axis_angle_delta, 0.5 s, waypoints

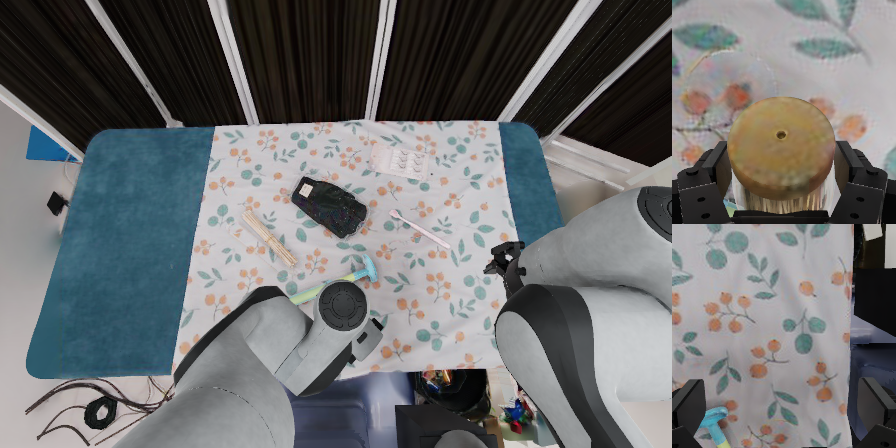R 321 -252 292, -5 1 -100, -100 1 5, 85. L 308 22 65, 2 2 -100, -70 71 0, 56. Camera 242 34 859, 36 -2 -93, -2 -100 2

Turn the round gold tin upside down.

left position: 0.1 0.0 0.0; rotation: 0.70 -0.72 0.00 24.2; gripper: 1.7
